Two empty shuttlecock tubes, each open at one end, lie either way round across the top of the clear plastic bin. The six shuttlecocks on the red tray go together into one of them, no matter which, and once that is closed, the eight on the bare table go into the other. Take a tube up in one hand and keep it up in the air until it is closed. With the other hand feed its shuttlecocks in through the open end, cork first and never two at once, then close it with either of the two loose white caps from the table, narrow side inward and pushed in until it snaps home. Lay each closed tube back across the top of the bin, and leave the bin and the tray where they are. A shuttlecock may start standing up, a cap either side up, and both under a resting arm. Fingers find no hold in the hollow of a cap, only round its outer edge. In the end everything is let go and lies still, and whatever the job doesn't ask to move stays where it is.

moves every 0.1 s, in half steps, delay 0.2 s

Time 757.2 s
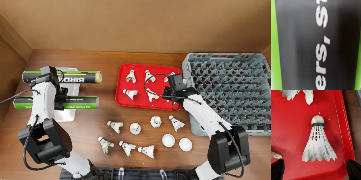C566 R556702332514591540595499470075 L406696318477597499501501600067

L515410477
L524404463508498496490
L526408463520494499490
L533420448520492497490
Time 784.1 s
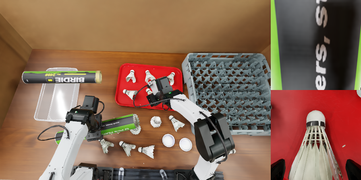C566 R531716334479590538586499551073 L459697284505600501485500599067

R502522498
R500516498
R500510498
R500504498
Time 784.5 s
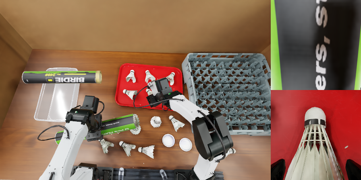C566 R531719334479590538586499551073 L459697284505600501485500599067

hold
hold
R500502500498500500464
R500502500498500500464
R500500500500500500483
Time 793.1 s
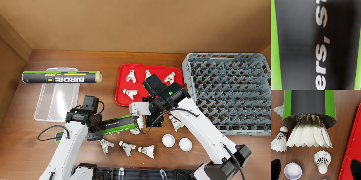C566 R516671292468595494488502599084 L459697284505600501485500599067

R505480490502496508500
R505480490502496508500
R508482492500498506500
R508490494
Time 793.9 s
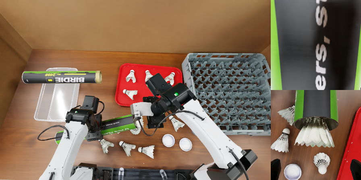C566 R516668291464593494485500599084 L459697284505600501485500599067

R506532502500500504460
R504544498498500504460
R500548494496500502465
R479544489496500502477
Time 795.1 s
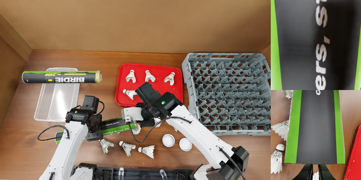C566 R505676289458591495484498599009 L459697284505600501485500599067

R559454511496502506500
R565434523503500514500
R539444516507496516500
R510466507507494512500
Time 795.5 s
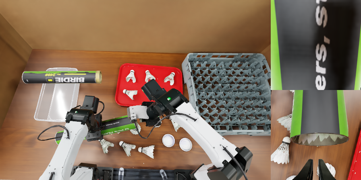C566 R515673290459591492488504599009 L459697284505600501485500599067

R494488500504492506500
R494496500
R494496502
R494496502
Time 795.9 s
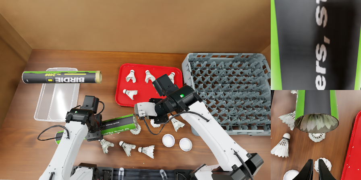C566 R517669291455589493486501599009 L459697284505600501485500599067

R496496502
hold
hold
hold
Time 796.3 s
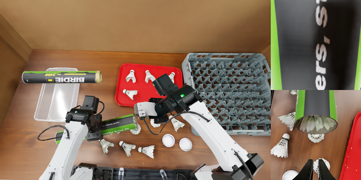C566 R517668291454589493485500599009 L459697284505600501485500599067

hold
R498504500
hold
hold
R500504502
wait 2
R509514528498510498540
R519524553498520496540
R526532575498528496540
R523524559500524496526
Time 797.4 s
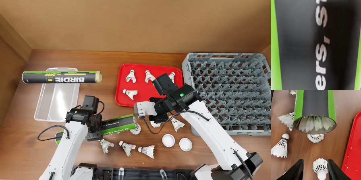C566 R517669293454589494486500599039 L459697284505600501485500599067

R519524561500526496514
R516526571502530496500
R518534585502536494500
R519530561498528492500
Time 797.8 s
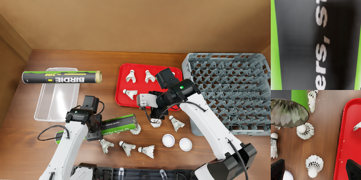C566 R519673304454589499499500600074 L459697284505600501485500599067

R507528560498530494500
R496526572502532496500
R490534585500536494500
R499530560498530494500
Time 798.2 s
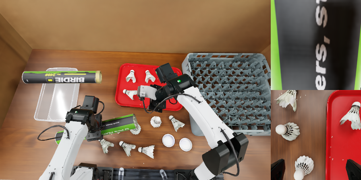C566 R518678314456589505512500599074 L459697284505600501485500599067

R489530557498530494500
R477526561500530496500
R464532572502532496500
R474530547500526494500
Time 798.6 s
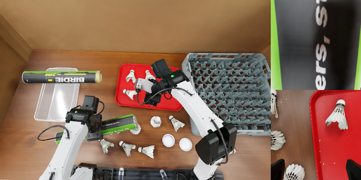C566 R516682323458590509523501597074 L459697284505600501485500599067

R464532540500524496500
R454530544502526498500
R446534549502528498500
R460536534498524496500
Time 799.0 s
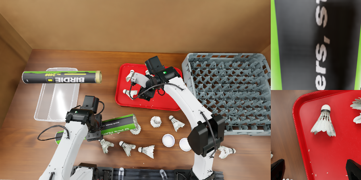C566 R509687333460590515536500593074 L459697284505600501485500599067

R475540523498520498500
R487536519502516498500
R493538512502512498500
R496548500498510494500
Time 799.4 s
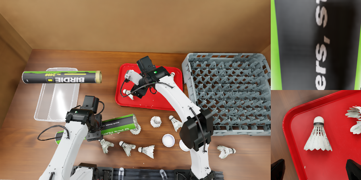C566 R503692338460590519544500590074 L459697284505600501485500599067

R498556492494508492500
R500556492492506492500
R500552492494506494500
R500548494496506494500
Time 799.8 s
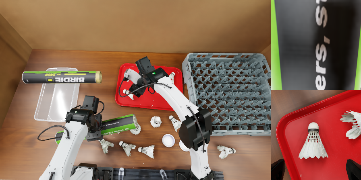C566 R502695339460589522546499589074 L459697284505600501485500599067

R502546492494506494500
R501546490494504494500
R501542490494504494500
R503538488494504492500
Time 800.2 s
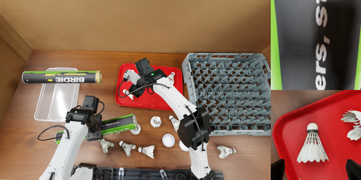C566 R501698340460589522547499588074 L459697284505600501485500599067

R503534488496504494500
R501530488496502494500
R503530488496502494500
R503526490496502494500
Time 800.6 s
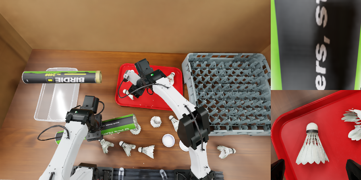C566 R501699340460589522547500588074 L459697284505600501485500599067

R503524490496502494500
R502514496
R502508498
R502506500
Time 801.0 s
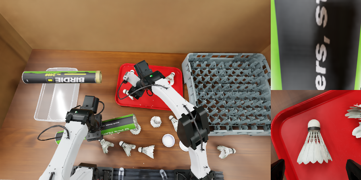C566 R501702339462590521548500588074 L459697284505600501485500599067

hold
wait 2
R500528498
R498552498500498500500
R500562494
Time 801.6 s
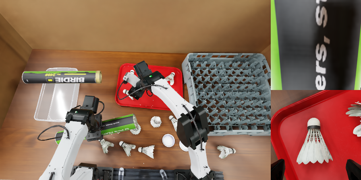C566 R501703339463590521548499588074 L459697284505600501485500599067

R500544494
R500532494500496500500
R496524498
R498524498
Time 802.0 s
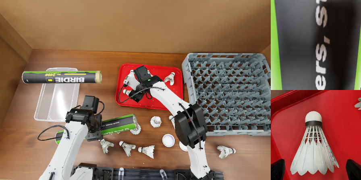C566 R502713338463591520548500588074 L459697284505600501485500599067

R496524496
R496522496500494500500
R496518498
R496516498
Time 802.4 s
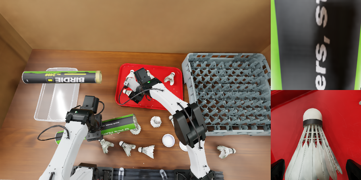C566 R502716338463591520548500588074 L459697284505600501485500599067

R496514498
R496514498
R496510498
R496504498
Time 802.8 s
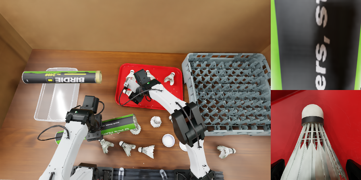C566 R502719338463591520548500588074 L459697284505600501485500599067

R496500498500494502500
R496498498500494502500
R496498498
R496498498
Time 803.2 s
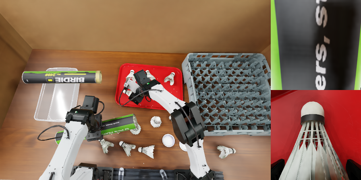C566 R502721338464591520548500588074 L459697284505600501485500599067

R496496500
hold
hold
R500496502502500500463
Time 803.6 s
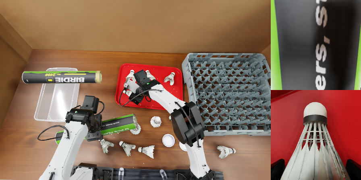C566 R501721338463591519546500589074 L459697284505600501485500599067

R500496502502500500463
R500496502502500500483
R500496502
R500496502
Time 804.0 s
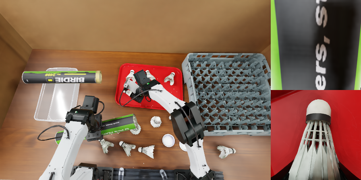C566 R501721338462591519545500589041 L459697284505600501485500599067

R500494502
R497458510506500502506
R491422516508500506500
R504400494504494502500
R513380475502486500500
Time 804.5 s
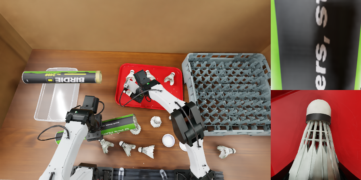C566 R502721337463591517545501589041 L459697284505600501485500599067

R522374457504478500500
R520370459508472504500
R511398477512478507500
R504432494512486507500
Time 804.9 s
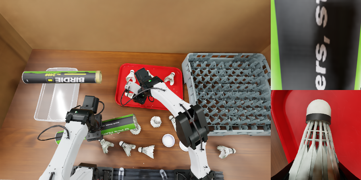C566 R506711329467594508539506592041 L459697284505600501485500599067

R500460502508494506500
R502472500504498504500
R504472502
R504472502
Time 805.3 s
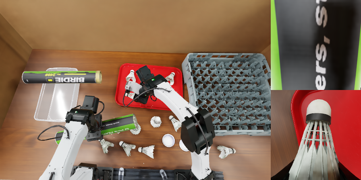C566 R506704327465593509532503595041 L459697284505600501485500599067

R502472500
R502476500
R502484502
R502494502
